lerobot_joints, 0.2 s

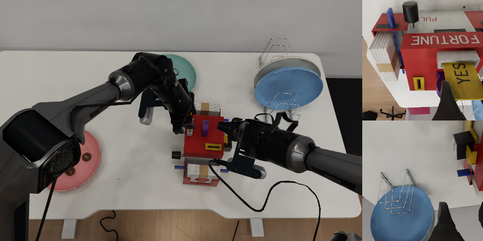R joints 40 90 -45 -43 40 -91, 293 -179 196, 47 -16 -87, 30 95 -1, 37. L joints -37 123 -98 -21 57 -112, 336 -40 183, -4 -40 -92, 100 -8 -1, 36. Camera -2 1 854, 44 -2 -90, -1 -100 2
{"right_j1.pos": 40.4, "right_j2.pos": 89.9, "right_j3.pos": -45.0, "right_j4.pos": -43.1, "right_j5.pos": 39.5, "right_j6.pos": -90.6, "right_grip.pos": 37, "left_j1.pos": -37.1, "left_j2.pos": 123.5, "left_j3.pos": -97.5, "left_j4.pos": -21.1, "left_j5.pos": 57.0, "left_j6.pos": -112.4, "left_grip.pos": 36}

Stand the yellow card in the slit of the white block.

{"right_j1.pos": 40.4, "right_j2.pos": 89.9, "right_j3.pos": -45.0, "right_j4.pos": -43.1, "right_j5.pos": 39.5, "right_j6.pos": -90.6, "right_grip.pos": 37, "left_j1.pos": -37.2, "left_j2.pos": 123.2, "left_j3.pos": -96.8, "left_j4.pos": -21.1, "left_j5.pos": 56.3, "left_j6.pos": -112.7, "left_grip.pos": 49}
